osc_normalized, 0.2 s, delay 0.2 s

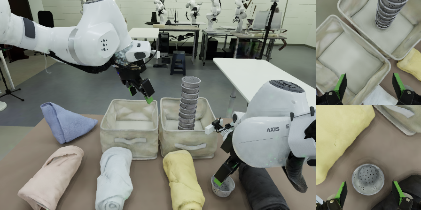R 346 -230 68, 18 18 -97, 70 -71 0, 87. L 537 48 241, 29 -30 -91, -71 -71 0, 86. Camera -103 -22 562, 88 2 -48, 3 -100 2

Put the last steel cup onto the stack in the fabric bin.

[-0.001, -0.001, -0.006, 0.000, 0.000, 0.000, -1.00, 0.000, 0.000, 0.000, 0.000, 0.000, 0.000, -1.00]
